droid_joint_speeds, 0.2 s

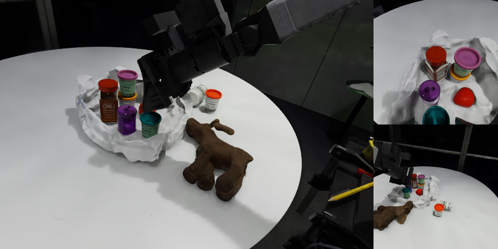R joints 17 117 77 3 0 1, 509 151 99, 76 22 -61, 27 -96 -1, 62. Camera 201 482 360, 45 -69 -56, -78 -61 14

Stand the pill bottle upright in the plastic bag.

[-0.27, -0.20, 0.19, -0.31, -0.14, 0.44, 0.22]
